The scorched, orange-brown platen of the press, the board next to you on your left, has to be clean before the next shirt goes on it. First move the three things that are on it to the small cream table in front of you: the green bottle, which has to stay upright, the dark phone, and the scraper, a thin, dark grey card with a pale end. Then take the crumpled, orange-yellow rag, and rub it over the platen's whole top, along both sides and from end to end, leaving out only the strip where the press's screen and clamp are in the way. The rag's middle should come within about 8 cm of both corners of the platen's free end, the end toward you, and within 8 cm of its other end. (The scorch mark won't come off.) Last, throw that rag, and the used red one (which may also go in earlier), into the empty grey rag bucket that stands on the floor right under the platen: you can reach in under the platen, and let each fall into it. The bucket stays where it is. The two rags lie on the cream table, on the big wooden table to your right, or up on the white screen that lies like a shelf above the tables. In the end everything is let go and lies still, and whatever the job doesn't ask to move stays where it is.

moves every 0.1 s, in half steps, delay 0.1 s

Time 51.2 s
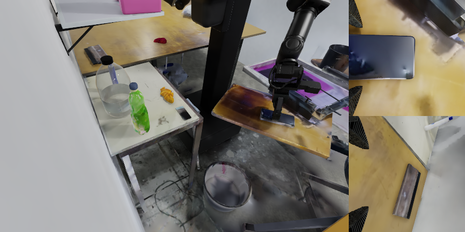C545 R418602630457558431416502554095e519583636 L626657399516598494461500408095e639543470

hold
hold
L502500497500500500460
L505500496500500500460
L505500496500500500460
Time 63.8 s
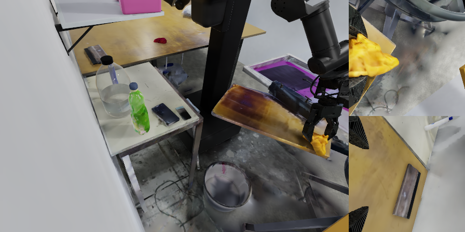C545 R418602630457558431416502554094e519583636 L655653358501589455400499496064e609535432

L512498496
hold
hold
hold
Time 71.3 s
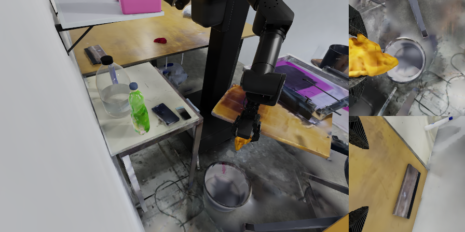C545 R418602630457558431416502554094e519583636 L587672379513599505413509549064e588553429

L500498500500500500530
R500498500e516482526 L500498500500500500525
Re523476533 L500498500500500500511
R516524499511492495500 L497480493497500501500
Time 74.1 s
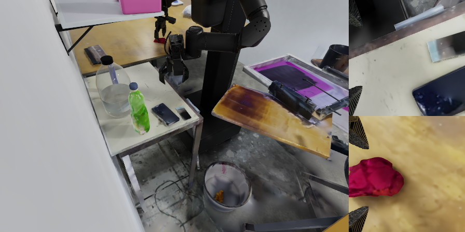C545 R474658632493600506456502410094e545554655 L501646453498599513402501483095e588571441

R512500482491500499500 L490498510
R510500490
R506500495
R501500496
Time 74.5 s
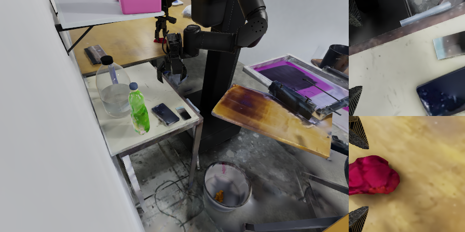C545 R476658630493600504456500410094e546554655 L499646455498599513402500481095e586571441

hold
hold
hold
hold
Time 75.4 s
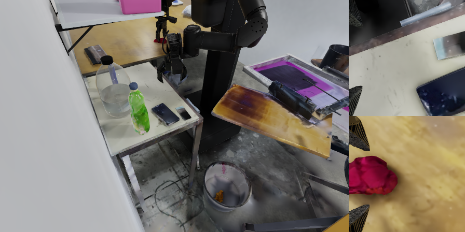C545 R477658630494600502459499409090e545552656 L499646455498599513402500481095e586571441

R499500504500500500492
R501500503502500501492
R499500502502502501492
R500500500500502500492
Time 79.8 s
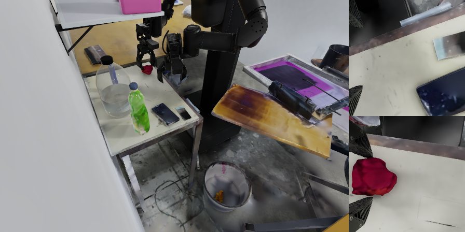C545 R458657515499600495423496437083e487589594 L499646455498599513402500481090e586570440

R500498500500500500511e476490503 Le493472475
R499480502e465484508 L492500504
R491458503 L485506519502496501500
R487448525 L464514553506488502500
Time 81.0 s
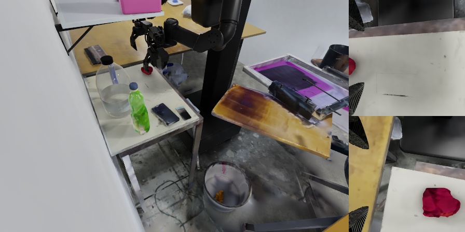C545 R448643554501600494423497436094e479572633 L471650497492598516412501452086e551585462

R474490633506502499500e505400595 L422504599497490501500
R482492604506502499500e501416569 L441528571497492498500
R488494577506502499500 L457550548496494499500e453490555
R500500539 L483562515e479494524
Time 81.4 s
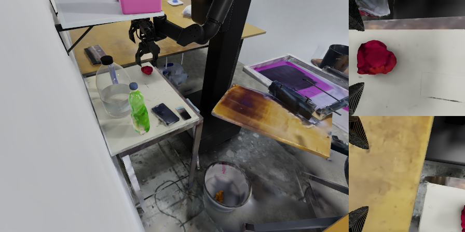C545 R443641575501600496423498437094e480556649 L457653516490598517416501446086e535585479

R502502518 L495554494
R505502503 L501534484
L506516487
L502504487
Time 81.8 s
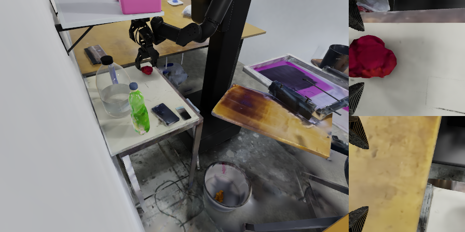C545 R443641579502600497423499437094e480553652 L455661518491598516416501445086e534585483

L502504487
L502504487
L502504487
L500504490
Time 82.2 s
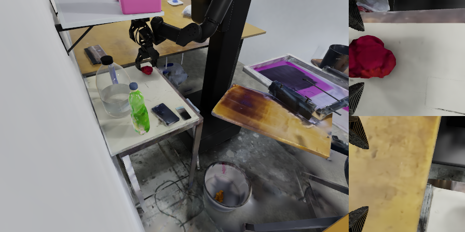C545 R443641579502600497422499437094e480553652 L456661518491598515416501445086e534585483

L499502494
L501502496
hold
hold
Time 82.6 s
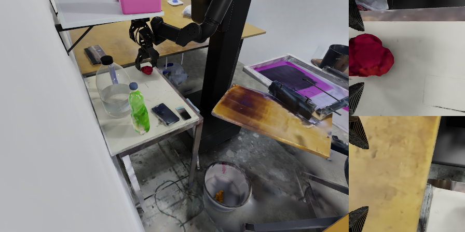C545 R443641579502600497422500437094e480553652 L456662517491598515416500445086e534585482

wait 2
L505500496500496500495
L510500492500494500495
L511500491500494500495
L511500491500496500492
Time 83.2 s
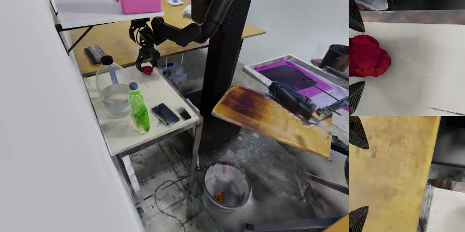C545 R443641579502600497422500437094e480553652 L457662516490599514418500443083e534585482

L506500495501498498492
L503500499501500498492e494494488
L499498502500500500492e494492488
L495496497499502502492
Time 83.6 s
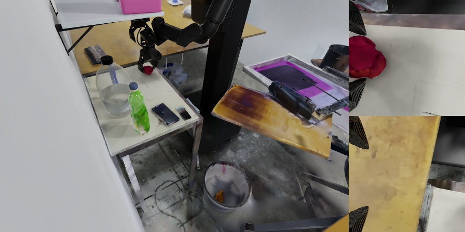C545 R443641579502600497422500437094e480553652 L458662515491599514419501442073e535585480

L499498502502502501492
L500500500500500500492
L502500501500500500492
L501500503500500500492
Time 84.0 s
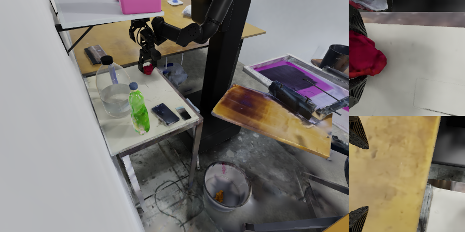C545 R443641579502600497422500437094e480553652 L458662515490599514418500442066e534585480

L502500501500500500492
L500500500500500500495
L500500500500500500506
hold
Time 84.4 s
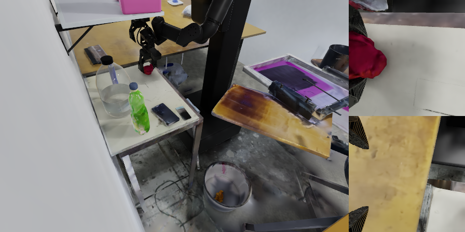C545 R443641579502600497422500437094e480553652 L458662515490599514418500442065e534585479

hold
L501478498
L501456498
L512432482499510502500
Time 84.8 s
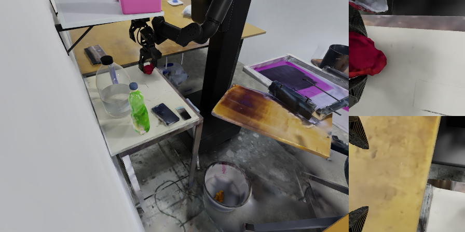C545 R443641579502600497422500437094e480553652 L459659515491599514418501442065e534584477

L529420464498518503500
L560436430497530505500
L583452414497542505500
L600468397495542504500e596448360
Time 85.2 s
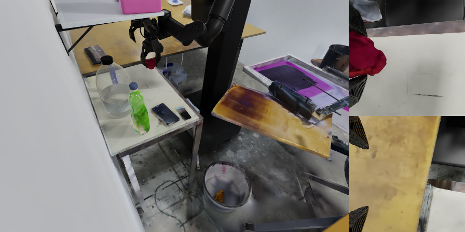C545 R443641579502600497422500437094e480553652 L470646504492599515408499460065e542577458

L600468397496542502500e607434372
L598468390495540504500
L594470388495536504500
L597476387494532501500
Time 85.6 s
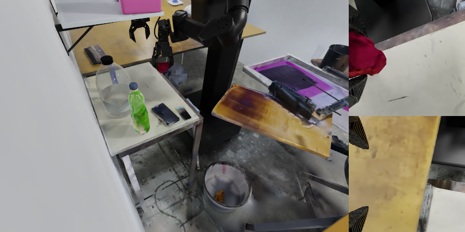C545 R443641579502600497422500437094e480553652 L490640483495599514401497489065e564564436

L595478383494530501500
L593482382492528502500
L591486378490526500500
L593490379491524499500
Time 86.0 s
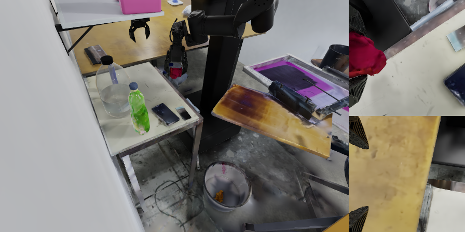C545 R443641579502600497422500437094e480553652 L509637461497599511401496512065e587544426

L592492374491522499500
L592494374488520499500
L591498371488516499500
L592502374489514498500
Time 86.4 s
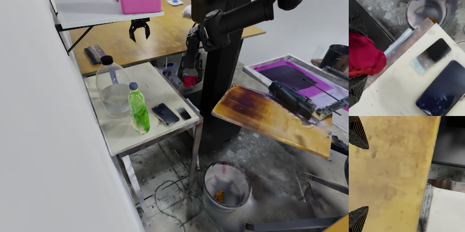C545 R443641579502600497422500437094e480553652 L527635438497600506404496528065e601526427

L594506373489512498500
L595508376489510498500
L596510374488508496500e507452507
L595514376488508496500e498462503
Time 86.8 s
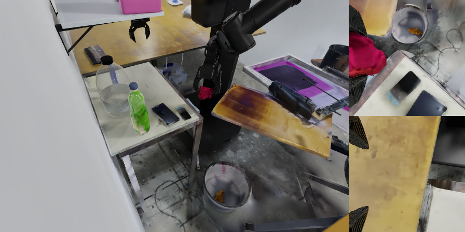C545 R443641579502600497422500437094e480553652 L542637416498600500406498535065e606517429

L598516378488508496500
L598518383489504498500
L599518381488502496500
L597522387488502496500
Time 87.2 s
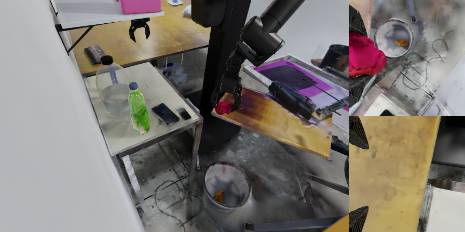C545 R443641579502600497422500437094e480553652 L561640392498600492409501541065e606513429

L593524394489500498500
L578540415495500497500
L561556435496502495500
L530598467502506494500
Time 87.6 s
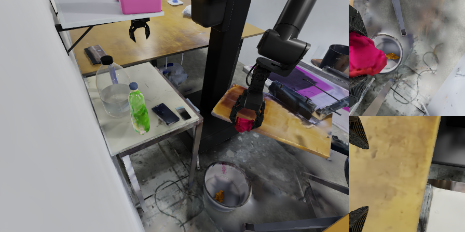C545 R443641579502600497422500437094e480553652 L578646373499599486409505542065e604521428

L513628485506508492500
L509620523515506489500
L514588539522502486500
L517542539521500488500
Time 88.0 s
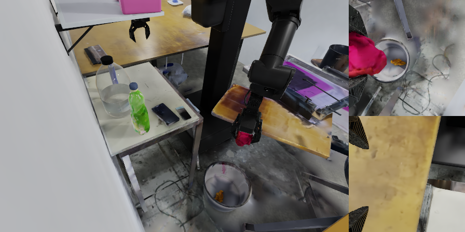C545 R443641579502600497422500437094e480553652 L585670374509600496413510548065e594543427

L516516540518498491500e462542506
L512500518511500495500e483520503
L497502508
L496502499
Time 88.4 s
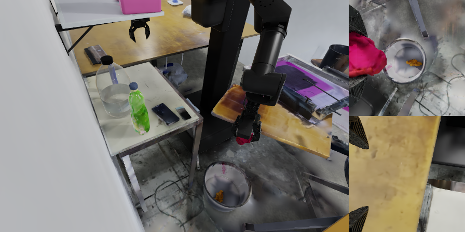C545 R443641579502600497422500437094e480553652 L587672380513599505413509549065e587550428

hold
hold
hold
L498498499500500500530
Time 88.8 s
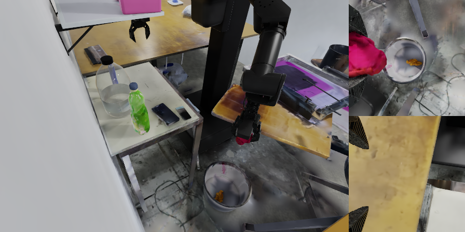C545 R443641579502600497422500437094e480553652 L587672379513599505413509549065e587551428

L498498499500500500530
L500498500500500500524
L500498500500500500511
L498484496497500501500
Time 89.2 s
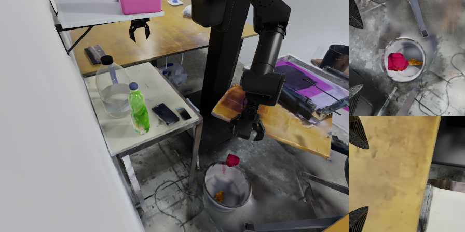C545 R443641579502600497422500437094e480553652 L586672379513599505413509549093e587550428

L497472491496500502500
L494444481492500504500
L490422476490500508500
L490410472488502506500
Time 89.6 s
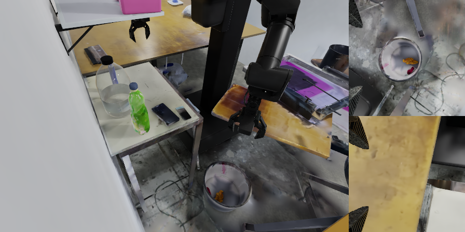C545 R443641579502600497422500437094e480553652 L584664377509600501412508548095e593543427

L494412474489502505500
L492436483492502504500
L497454486493502503500
L499480497
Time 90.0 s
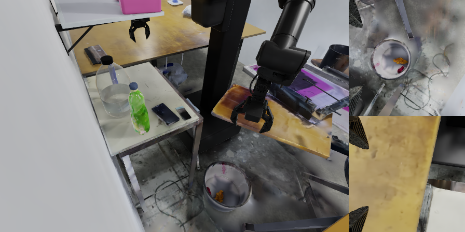C545 R443641579502600497422500437094e480553652 L581649372505600494412507548095e600529426

L506494502
L504502505
L503500502
hold
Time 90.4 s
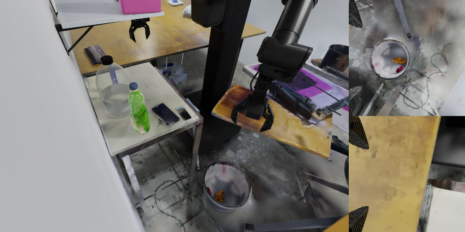C545 R443641579502600497422500437094e480553652 L581647371504600493413507548095e601526426

hold
hold
hold
hold
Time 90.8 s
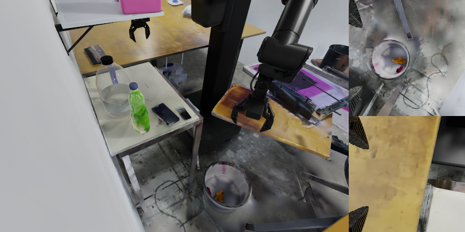C545 R443641579502600497422500437094e480553652 L581647371504600493413507548095e601526426

hold
hold
hold
hold
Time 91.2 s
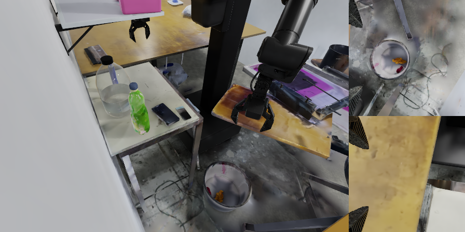C545 R443641579502600497422500437094e480553652 L582647372505600493413507548095e601526426

hold
hold
hold
hold
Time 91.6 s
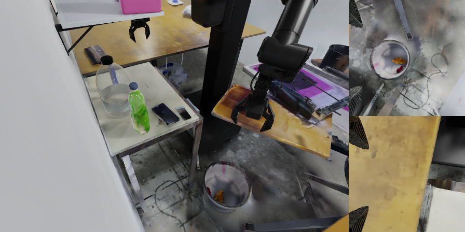C545 R443641579502600497422500437094e480553652 L582647372505600493413507548095e601526426

done
